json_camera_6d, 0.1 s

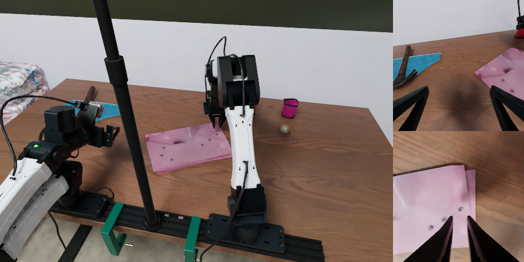R 80 -27 990, 0 76 65, 99 -8 9, 22. L -307 -16 821, 27 -30 92, 95 26 -20, 91. Camera 655, 0 -78 -63
{"right": {"position": [0.080, -0.027, 0.990], "rotation": [-0.126, -0.648, 0.751, 0.992, -0.083, 0.095], "gripper": 0.022}, "left": {"position": [-0.307, -0.016, 0.821], "rotation": [0.177, -0.920, -0.350, 0.945, 0.258, -0.199], "gripper": 0.091}}

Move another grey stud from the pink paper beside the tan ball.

{"right": {"position": [0.079, -0.001, 1.005], "rotation": [-0.110, -0.615, 0.781, 0.994, -0.067, 0.087], "gripper": 0.022}, "left": {"position": [-0.307, -0.016, 0.821], "rotation": [0.176, -0.920, -0.351, 0.946, 0.257, -0.199], "gripper": 0.091}}
